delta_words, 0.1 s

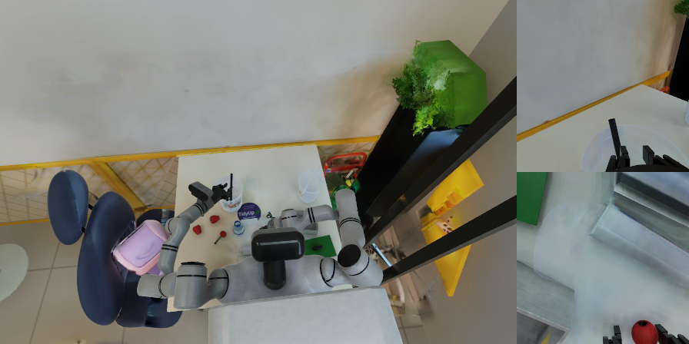R -3 1256 445, -30 93 22, -84 -15 -52, 49. L -169 1101 588, 49 46 74, 83 0 -56, 25. Camera 1277, -2 85 52, 100 2 0

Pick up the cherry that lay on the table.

R right 3 up 8 near 3 tipaway 0 open 1 L left 3 up 5 near 7 tipaway 0 open 1
